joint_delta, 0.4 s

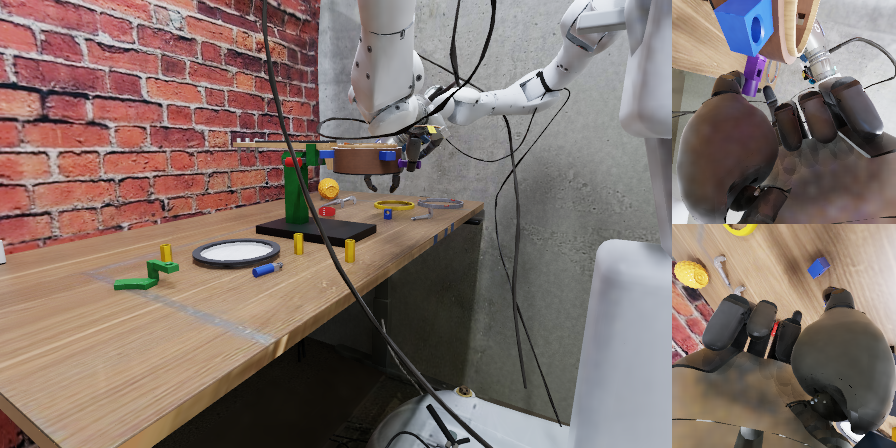R joints -17 -66 -67 -132 -58 -32 56, 505 -205 100, 7 -49 -87, -99 -14 0, 40, tips -68 -139 230, -63 -187 229, -30 -140 134, -6 -137 139, 10 -146 127. L joints -51 72 155 -130 89 17 43, 333 14 194, 60 -50 -62, -14 -83 54, 30, tips -60 150 218, -58 190 219, -28 153 120, -7 157 116, 12 161 110. Camera 28 820 242, 52 -83 -22, -85 -53 0

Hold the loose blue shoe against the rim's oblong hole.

R487495494517502502473503t500500500i500500500m500500500 L500500500500500500500502i500500500m500500500r500500500
